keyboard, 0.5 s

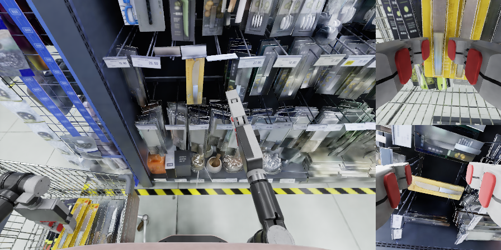R 154 459 464, -5 6 100, 24 97 -4, 106. L -580 932 155, -5 99 -15, 100 5 -5, 40. Base. Camera 1452, -2 77 64, 100 2 0

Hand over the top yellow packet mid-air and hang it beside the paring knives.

L> f5 s3 x3
